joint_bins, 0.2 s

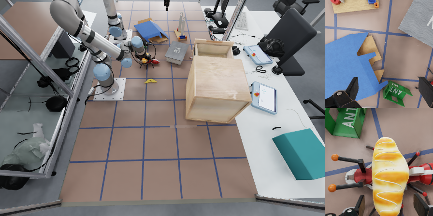R joints 99 -98 147 -148 -68 -67, 294 -86 75, 8 41 -91, 98 -20 -1, 75. L joints -86 -92 -87 -94 87 -2, 500 265 347, -3 -4 -100, 11 -99 3, 89. Camera 421 -1124 993, 3 49 -87, 100 -3 2

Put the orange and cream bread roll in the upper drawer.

128 129 128 126 128 129 207 128 128 128 128 128 128 255
